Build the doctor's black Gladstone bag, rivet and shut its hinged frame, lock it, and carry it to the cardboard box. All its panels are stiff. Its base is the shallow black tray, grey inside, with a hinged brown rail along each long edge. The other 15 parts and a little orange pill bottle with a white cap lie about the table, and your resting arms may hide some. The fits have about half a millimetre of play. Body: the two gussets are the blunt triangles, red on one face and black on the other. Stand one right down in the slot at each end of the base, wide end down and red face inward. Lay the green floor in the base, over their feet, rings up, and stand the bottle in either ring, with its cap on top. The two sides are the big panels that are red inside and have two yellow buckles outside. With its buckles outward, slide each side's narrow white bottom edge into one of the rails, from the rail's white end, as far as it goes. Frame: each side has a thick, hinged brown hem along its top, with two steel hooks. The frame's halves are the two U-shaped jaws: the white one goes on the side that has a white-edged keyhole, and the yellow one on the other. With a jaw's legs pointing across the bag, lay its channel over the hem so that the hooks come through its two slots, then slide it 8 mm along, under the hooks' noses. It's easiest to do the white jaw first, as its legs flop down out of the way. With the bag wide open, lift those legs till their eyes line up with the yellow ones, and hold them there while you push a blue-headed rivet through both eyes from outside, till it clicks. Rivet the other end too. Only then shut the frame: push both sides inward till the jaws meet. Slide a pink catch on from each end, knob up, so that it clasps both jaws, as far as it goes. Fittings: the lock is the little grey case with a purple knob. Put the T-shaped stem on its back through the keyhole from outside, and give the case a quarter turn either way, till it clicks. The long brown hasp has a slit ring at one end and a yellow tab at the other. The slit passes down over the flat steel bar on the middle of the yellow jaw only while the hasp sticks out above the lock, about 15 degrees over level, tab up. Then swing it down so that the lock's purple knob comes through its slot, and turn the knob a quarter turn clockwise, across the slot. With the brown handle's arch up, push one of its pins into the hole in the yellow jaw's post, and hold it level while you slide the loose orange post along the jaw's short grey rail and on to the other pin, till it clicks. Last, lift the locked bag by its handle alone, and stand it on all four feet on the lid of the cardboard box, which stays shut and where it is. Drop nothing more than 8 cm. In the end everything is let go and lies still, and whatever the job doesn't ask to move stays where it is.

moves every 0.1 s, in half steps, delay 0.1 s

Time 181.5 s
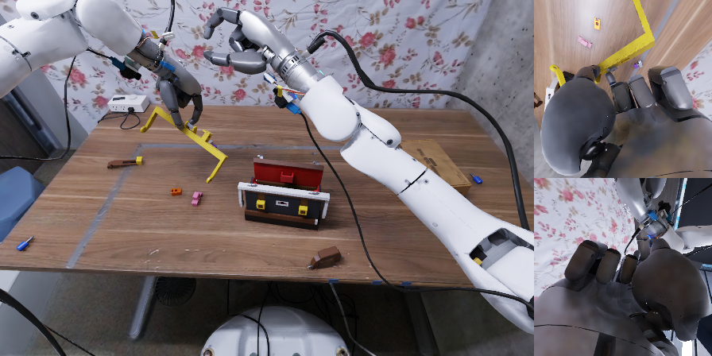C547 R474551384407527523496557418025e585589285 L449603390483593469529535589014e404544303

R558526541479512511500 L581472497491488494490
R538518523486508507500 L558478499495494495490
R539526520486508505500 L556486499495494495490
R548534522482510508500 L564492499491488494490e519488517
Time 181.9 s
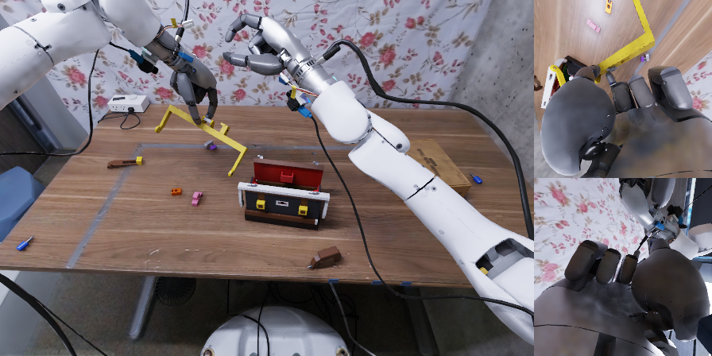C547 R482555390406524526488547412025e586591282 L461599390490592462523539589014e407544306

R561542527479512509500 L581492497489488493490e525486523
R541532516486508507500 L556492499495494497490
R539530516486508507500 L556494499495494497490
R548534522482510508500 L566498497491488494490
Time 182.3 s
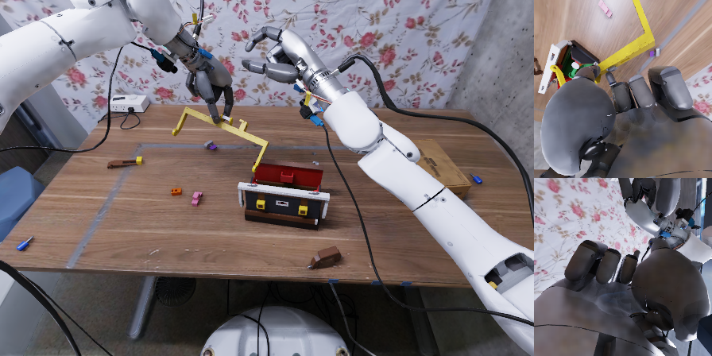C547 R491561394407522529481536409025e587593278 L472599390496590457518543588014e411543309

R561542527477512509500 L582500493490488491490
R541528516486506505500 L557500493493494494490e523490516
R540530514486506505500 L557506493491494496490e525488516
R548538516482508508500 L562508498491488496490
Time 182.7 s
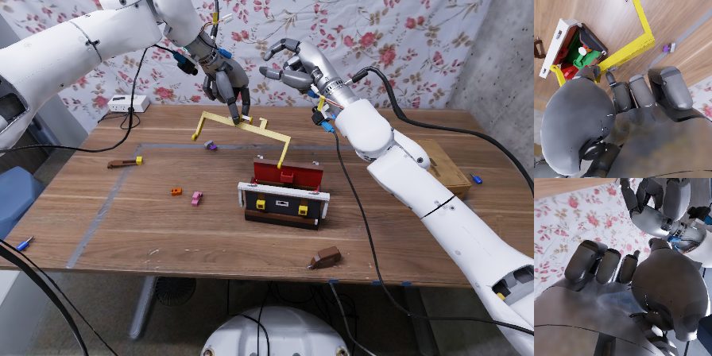C547 R500567398407521531474524406025e589594274 L483600389503587451513548587014e416544312

R561548519477512509500 L578506500491488494490
R541534510486508505500 L556504497493494494490
R538534503486506505500 L552516496493494494490
R545542501482508508500 L556526499491488494490
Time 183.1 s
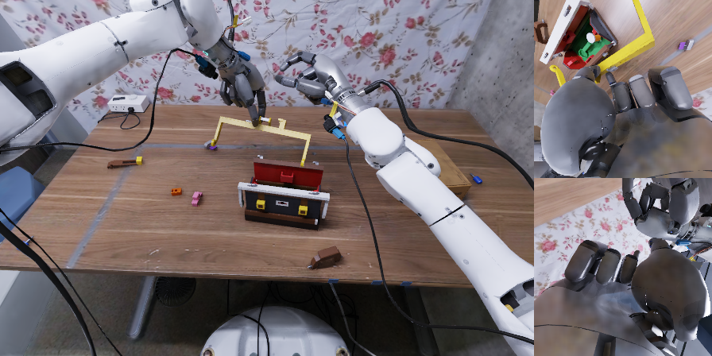C547 R510574400408519534467510406025e590595270 L495601390511584447508553585014e423544315

R557556501477510509500 L569536494489488493490e542506514
R539540499485508505500 L551526492493494496490e531500509
R539540499486508505500 L535532492496496499490
R545542501484508508500 L532538497497494497490
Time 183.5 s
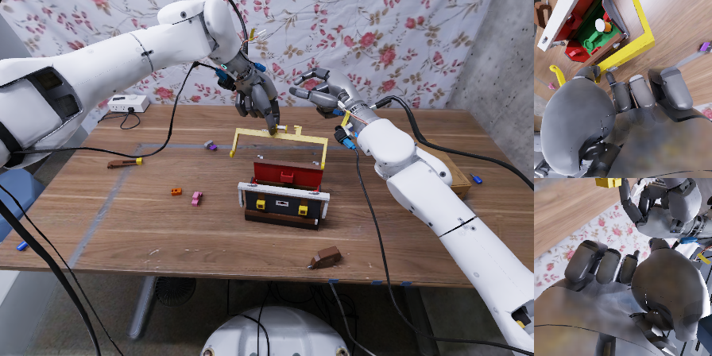C547 R518582401409519537462497408025e591597265 L505607389517581444504557582014e429546316

R557556501477510509500 L535554490495494497490
R541542502485506505500 L526544488494496499490
R539538493485506505500 L512530482
R544546488482508508500 L505520481
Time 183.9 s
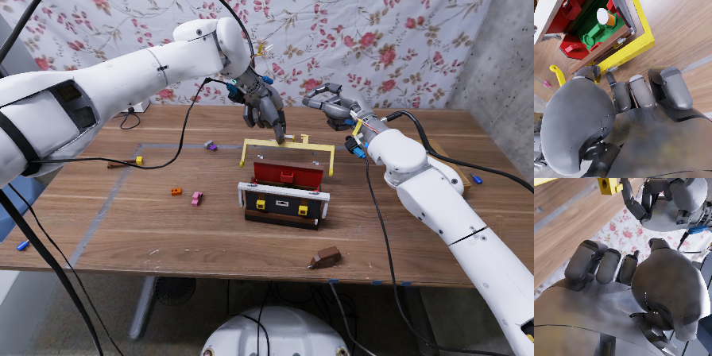C547 R527591401410518539458483411025e592598261 L509615387520579442502559581014e431550316

R551558484477510509500 L500522475
R534542486485506505500 L496518481
R531538483485504505500 L496510491
R538544478482506508500 L499504498
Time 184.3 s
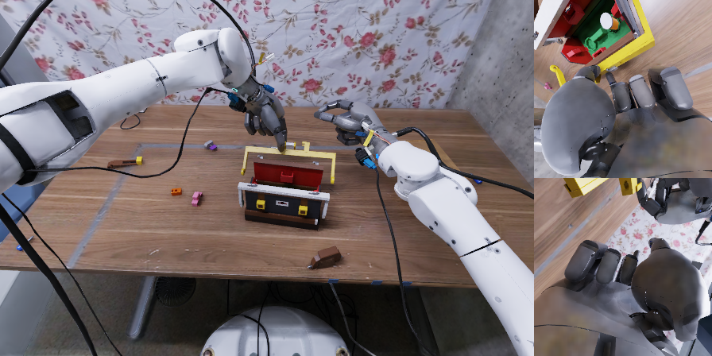C547 R534599398411519541455470416025e593598256 L510618384520579442502559581014e429551315

R547558474478508507500
R534542479485506505500
R532540477485506505500
R538544472482506508500
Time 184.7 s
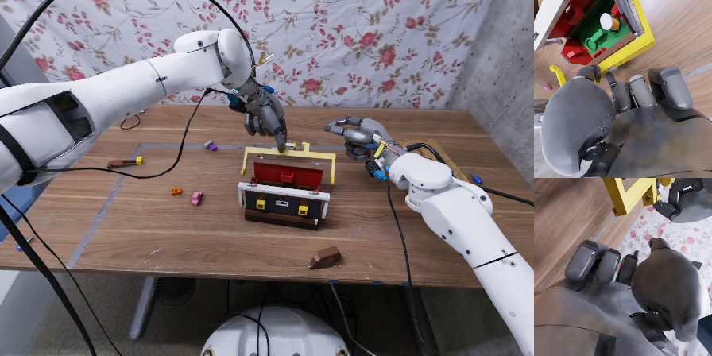C547 R541608395412520542453459422025e594599251 L510618384520579442502559581014e429552315

R543556467477508509500
R530540476485506505500
R522534468484504506500e514494475
R521536454480504507500e516494467
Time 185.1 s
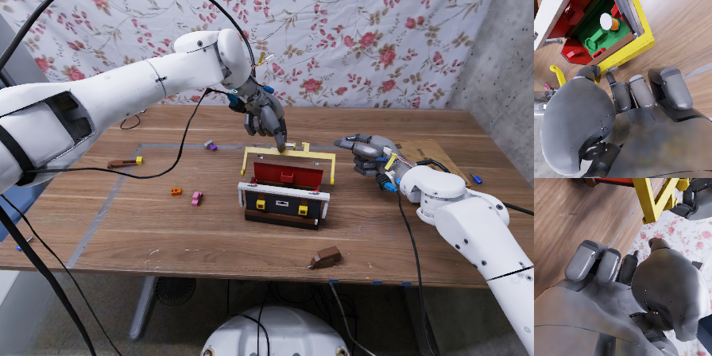C547 R548616389412520543453447430025e595599246 L510618384520579442502559581014e429552315

R529546447478506507500
R522532460485504505500
R517528465487504503500
R514524468487502503500
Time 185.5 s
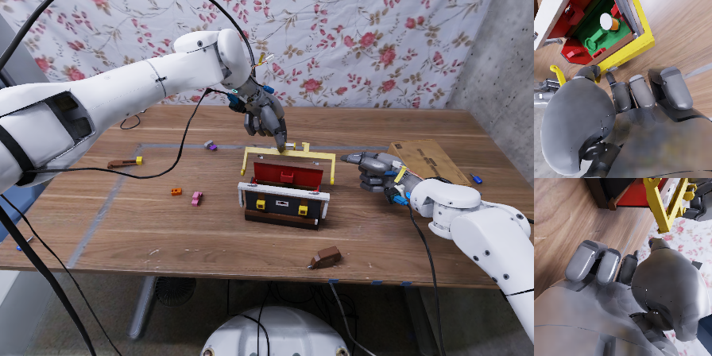C547 R552623380412521543454435439025e597598240 L510618384520579442502559581014e429552315

R515524473489502503500
R511518478491502504500
R509514481493502502500
R506512483493502502500
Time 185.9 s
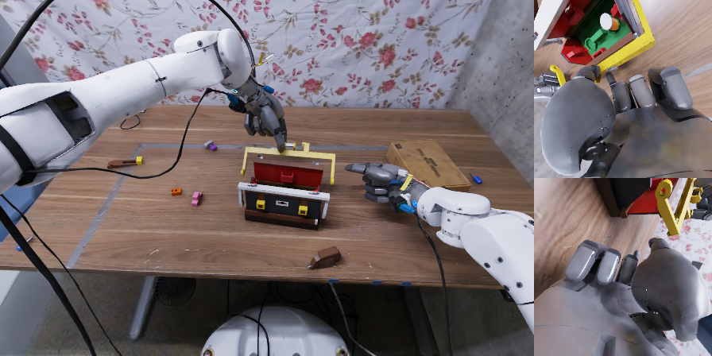C547 R554627376412522543455431444025e598598237 L510618384520579442502559581014e429552315

R505510487493502502500
R507510489
R507508489496502501500
R507510487
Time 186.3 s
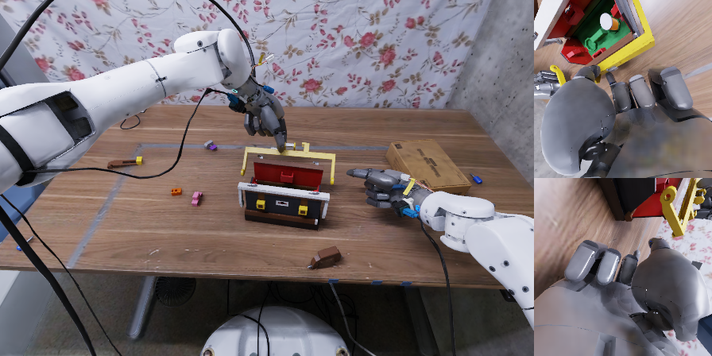C547 R555629373412522543456428447025e598598235 L510618384520579442502559581014e429552315

R504506491
R501502496
hold
hold
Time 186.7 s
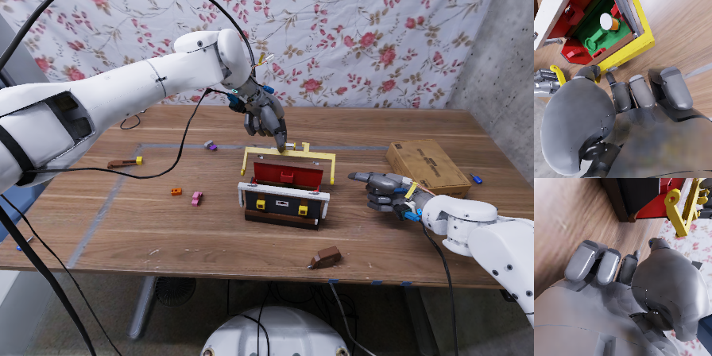C547 R556630372413522543456427448025e598598234 L510618384520579442502559581014e429552314

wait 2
L497504497501500502490
L495506495505500505490
L493510494
L495510495
L496510501498500500490
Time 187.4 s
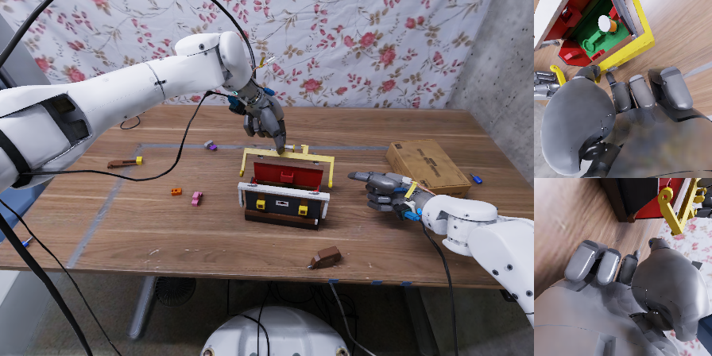C547 R556630372413522543456427448025e598598234 L509619383518580444501557582014e428552314

L499510506496500501490
L500508508494500501490
L504506507492500500490
L506504510489500502490
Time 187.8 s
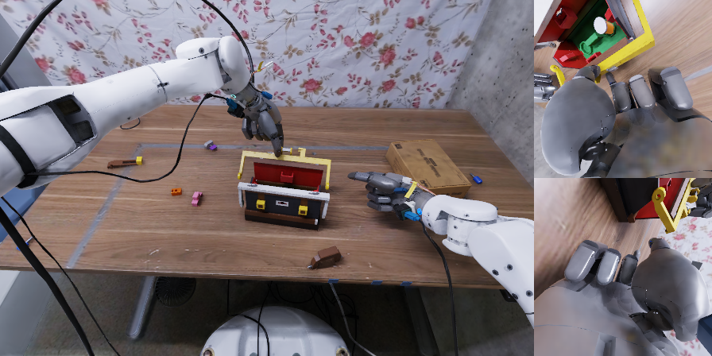C547 R556630372413522543456427448025e598598234 L508622384518578441500560580014e430552315

L506502510494500501490
L507502506
L503506503
L503506503
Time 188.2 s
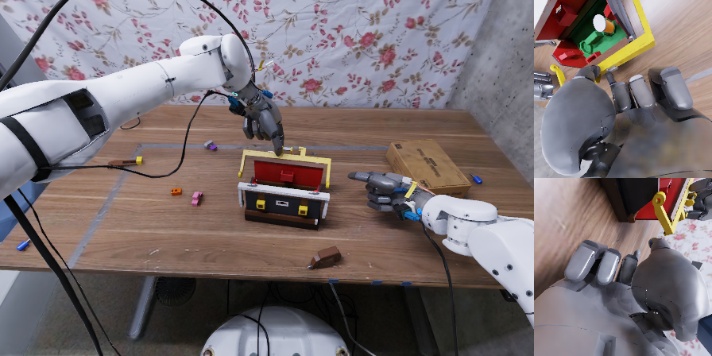C547 R556630372413522543456427448025e598598234 L508622386518577438500563578013e434551316

L504506501
L502506500
L500500500
hold
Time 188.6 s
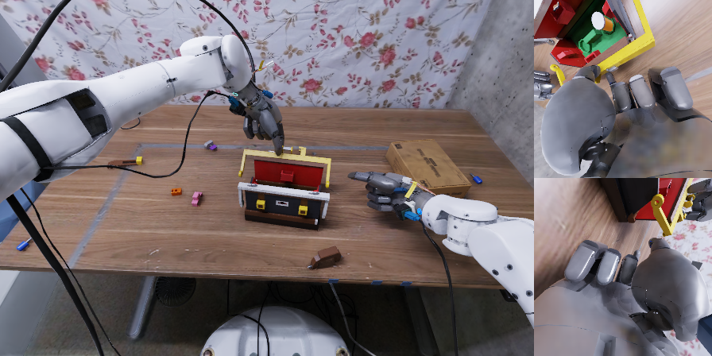C547 R556630372413522543456427448025e598598234 L508623386518577439500562578013e435551316

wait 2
L500496498
L499492498
L499488498
L498484500
L498486501
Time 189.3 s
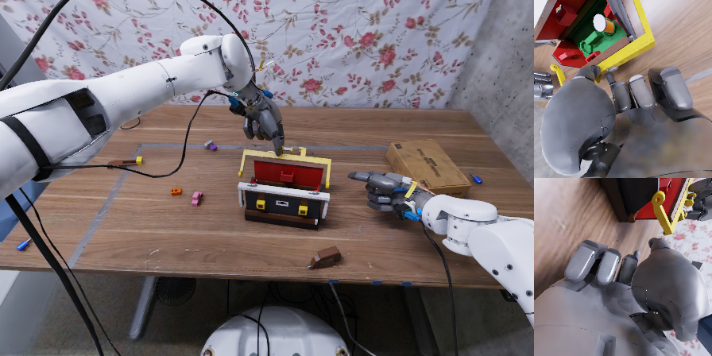C547 R556630372413522543456427448026e598598234 L508622385518577438500563578013e434551316

L500490502
L500494502
L502494500
L502494500
L500494502
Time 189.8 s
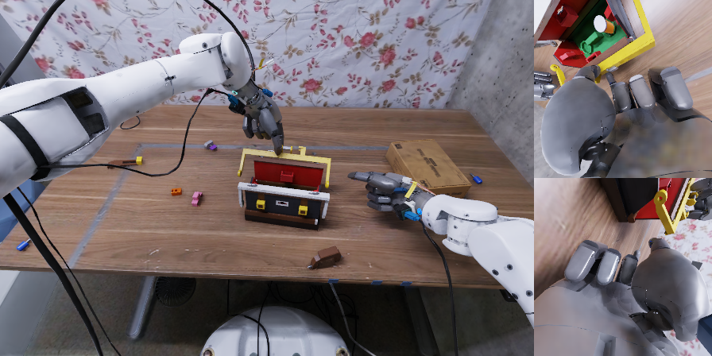C547 R556630372413522543456427448026e598598234 L508621385518577438500563578013e434551316

L500494502
L500496502
hold
hold
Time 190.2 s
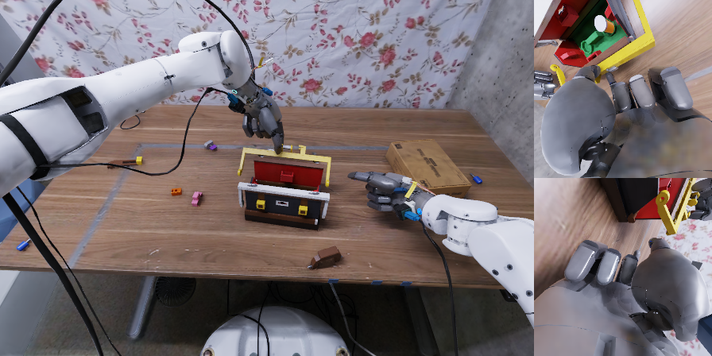C547 R556630372413522543456427448026e598598234 L508621386518577438500563578013e433551316

hold
L500496498504498499490
L499492498509498498490
L497496495
L494506490
L496510491
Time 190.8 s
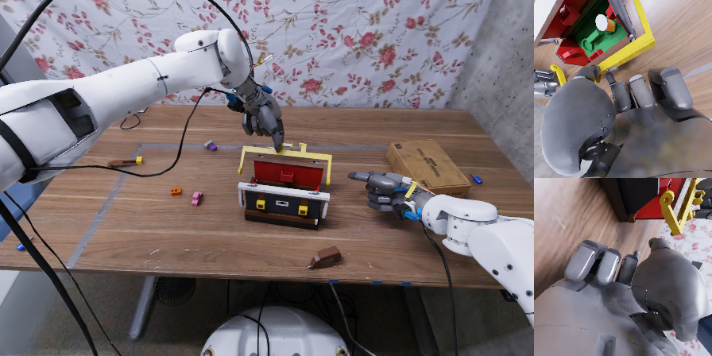C547 R556630372413522543456427448026e598598234 L508619385519579441500560580013e430551315

L498510493
L499510498
L500510500
L500512498
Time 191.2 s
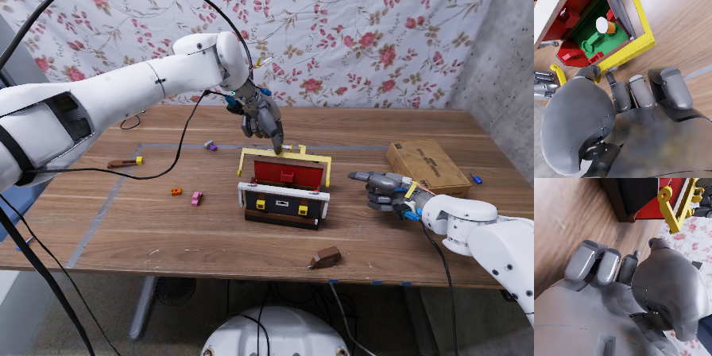C547 R556630372413522543456427448026e598598234 L507620384519579441500560580013e429552315

L499512496
L499510494
L500508492504500499490
L500508490506500499490
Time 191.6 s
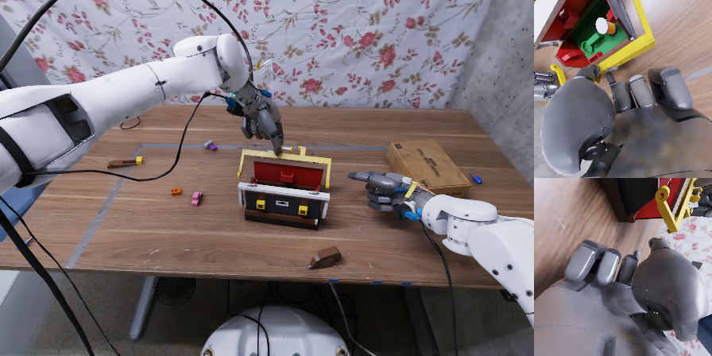C547 R556630372413522543456427448026e598598234 L508620384519579442500559581013e428552314

L498506489506500499490
L498506489506500499490
L500506490506500499490
L498506489506500499490
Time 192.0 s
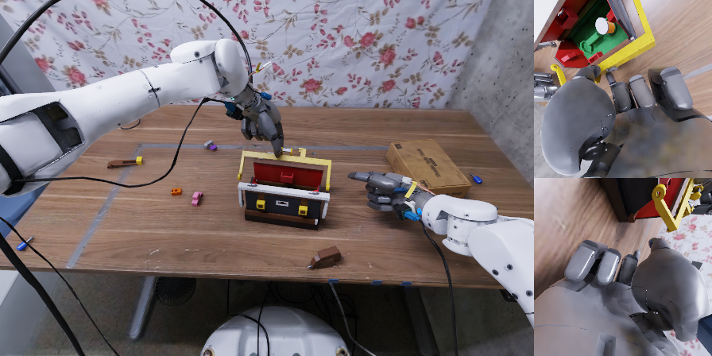C547 R556630372413522543456427448026e598598234 L508621382520582446500555584013e424554312

L498506489506500499490
L497506489507500498490
L495506486507500498490
L495506485
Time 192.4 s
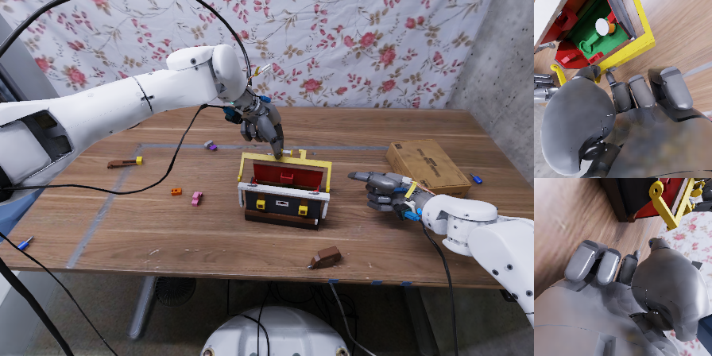C547 R556630372413522543456427448026e598598234 L507621380521584451501550586013e421556310

L495508485504500499490
L497508487506500499490
L497510485506500499490
L498508489
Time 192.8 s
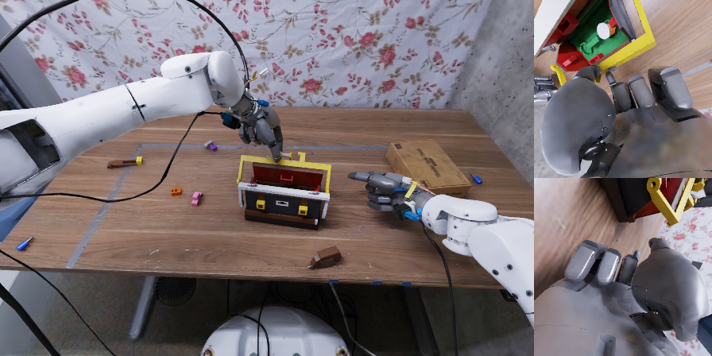C547 R556630372413522543456427448026e598598234 L507621378521586454501547588013e418557308

L498508491
L499506496
L499506498
L499506498
